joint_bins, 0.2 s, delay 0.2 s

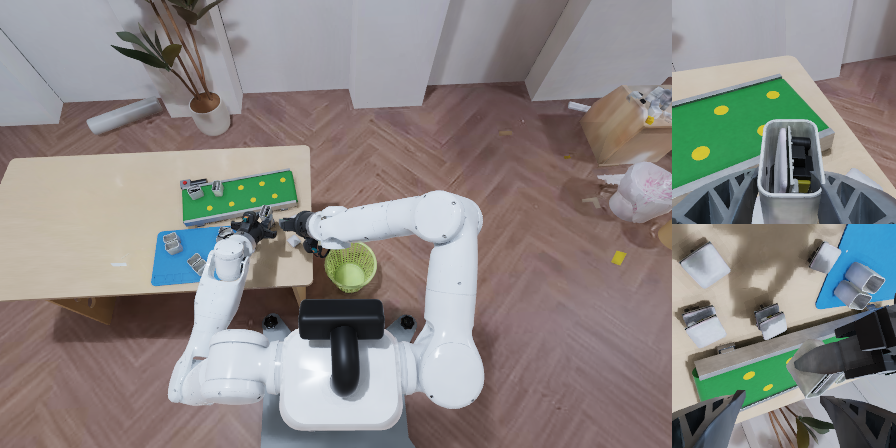R joints 24 -84 -45 -99 -10 10 13, 459 156 196, 44 56 -70, -31 83 47, 49. L joints 96 -56 -89 -110 -32 40 -4, 506 249 136, 83 -23 -50, -26 -97 1, 30. Camera -83 3 1227, 46 1 -89, 0 -100 -1

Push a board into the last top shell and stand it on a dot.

88 154 154 118 165 168 96 162 97 113 133 170 135 121 144 70
